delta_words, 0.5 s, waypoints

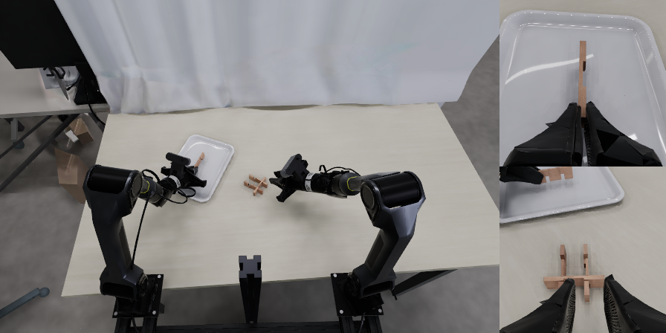R 78 838 505, -70 55 45, 55 2 84, 22. L -206 891 573, 33 58 75, 93 -3 -38, 5. Camera 928, -1 84 55, 100 1 0

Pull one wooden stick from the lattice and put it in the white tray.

R right 2 down 2 near 4 tipnear 1 tipright 1 open 1 L left 1 down 13 near 4 cw 1 close 5
